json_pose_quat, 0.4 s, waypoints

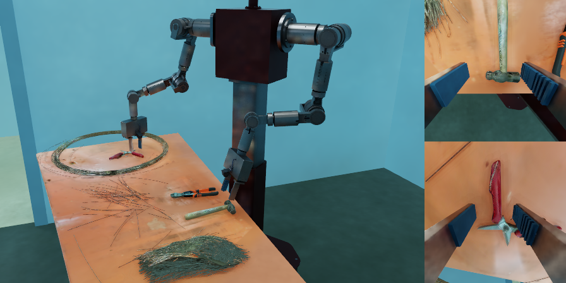R 66 -665 44, 0 0 -100, 100 -9 0, 53. L 306 101 98, 26 -18 -95, -57 -82 1, 73. Base. Head -33 57. Camera 1516 881 839, -77 -54 -34, -58 82 0
{"right": {"position": [0.066, -0.665, 0.044], "rotation": [0.001, 0.739, 0.674, 0.000], "gripper": 0.053}, "left": {"position": [0.306, 0.101, 0.098], "rotation": [0.051, 0.943, -0.292, 0.152], "gripper": 0.073}, "base": [0.000, 0.000, 0.000], "head": [-0.569, 0.998]}

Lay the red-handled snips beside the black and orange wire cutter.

{"right": {"position": [0.067, -0.664, 0.039], "rotation": [0.000, 0.740, 0.672, 0.001], "gripper": 0.043}, "left": {"position": [0.306, 0.100, 0.098], "gripper": 0.074}}
